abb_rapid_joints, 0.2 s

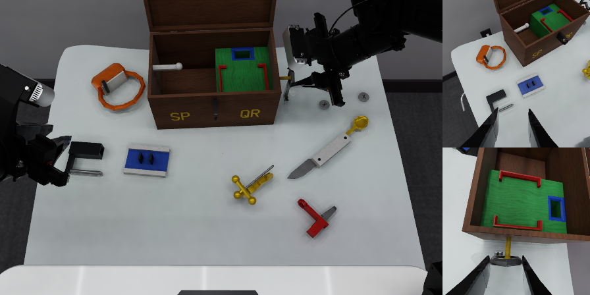R joints 6 120 84 -40 -39 -88, 420 -156 107, 10 64 -76, 98 7 19, 33. L joints -6 47 38 -35 17 17, 254 221 222, 60 -37 -71, -52 -85 0, 31. Camera 5 2 691, 43 -2 -90, -5 -100 0
T_ROB_R: MoveAbsJ [6.3,119.7,83.8,-40.2,-38.6,-88.0], vmax, fine, tool0;
T_ROB_R: g_MoveTo 33.4;
T_ROB_L: MoveAbsJ [-5.6,47.5,37.6,-34.8,16.5,17.2], vmax, fine, tool0;
T_ROB_L: g_MoveTo 31.0;

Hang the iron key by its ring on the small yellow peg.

T_ROB_R: MoveAbsJ [7.8,119.3,83.7,-38.6,-38.3,-86.1], vmax, fine, tool0;
T_ROB_R: g_MoveTo 22.4;
T_ROB_L: g_MoveTo 31.5;
